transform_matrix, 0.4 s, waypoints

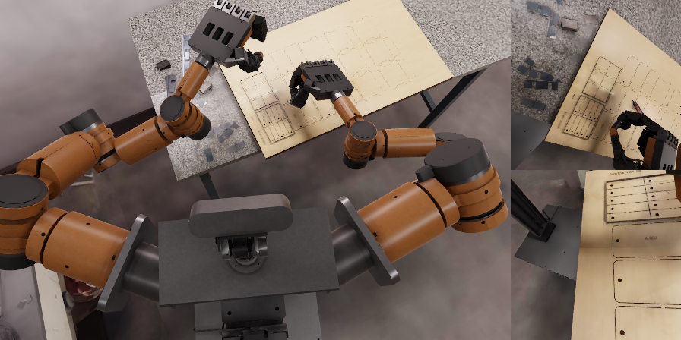R 470 -198 79, -25 47 -85, -85 31 42, 27, tips -96 -76 147, -97 -116 148, -63 -119 142, -37 -90 44, -19 -109 35. L 515 -76 321, 6 -47 -88, 100 -4 8, 43, tips -96 77 147, -99 120 151, -75 137 148, -37 90 42, -19 109 34. Camera -159 -22 1264, 31 -1 -95, -9 -100 -1
right matrix: -0.465 -0.850 -0.247 0.470 -0.824 0.313 0.473 -0.198 -0.325 0.424 -0.845 0.079; gripper: 0.027; thumb: -0.096 -0.076 0.147; index: -0.097 -0.116 0.148; middle: -0.063 -0.119 0.142; ring: -0.037 -0.090 0.044; little: -0.019 -0.109 0.035
left matrix: 0.077 0.996 0.056 0.515 0.881 -0.041 -0.472 -0.076 -0.467 0.085 -0.880 0.321; gripper: 0.043; thumb: -0.096 0.077 0.147; index: -0.099 0.120 0.151; middle: -0.075 0.137 0.148; ring: -0.037 0.090 0.042; little: -0.019 0.109 0.034

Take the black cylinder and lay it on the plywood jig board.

right matrix: -0.370 -0.929 -0.024 0.488 -0.926 0.367 0.089 -0.261 -0.074 0.055 -0.996 0.068; gripper: 0.025; index: -0.097 -0.115 0.148; middle: -0.063 -0.118 0.142; ring: -0.037 -0.090 0.043
left matrix: 0.077 0.996 0.053 0.515 0.881 -0.043 -0.472 -0.076 -0.468 0.084 -0.880 0.321; gripper: 0.042; index: -0.099 0.120 0.152; ring: -0.037 0.091 0.043
